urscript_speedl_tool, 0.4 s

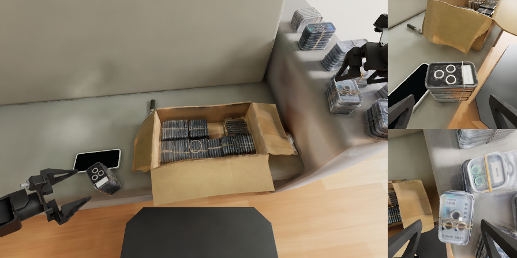R 425 321 345, 2 96 29, 99 0 -10, 79. L -341 532 116, 66 50 56, 64 1 -77, 99. Base. Camera 644, 0 86 51, 100 0 0

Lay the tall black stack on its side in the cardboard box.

speedl(in_tool([0.001, 0.005, 0.002, -0.01, -0.01, 0.01]), a=5) # right
rq_move(51) # right
speedl(in_tool([-0.008, 0.004, -0.003, 0.00, -0.01, -0.02]), a=5) # left
rq_move(2) # left
set_base([0.000, 0.000, 0.000])
